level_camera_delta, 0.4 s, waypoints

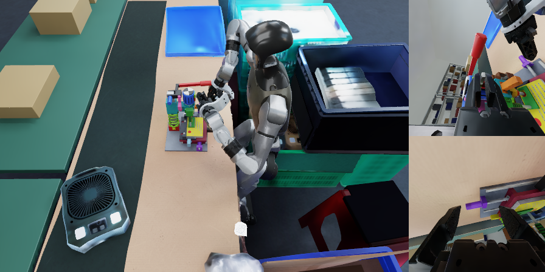R 20 887 890, -43 89 -15, -7 -20 -98, 69. L -13 738 779, -32 14 94, 35 94 -1, 6. Camera 948, 0 79 61, 100 0 0

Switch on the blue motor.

R500500500500500500501 L502492500502501485494
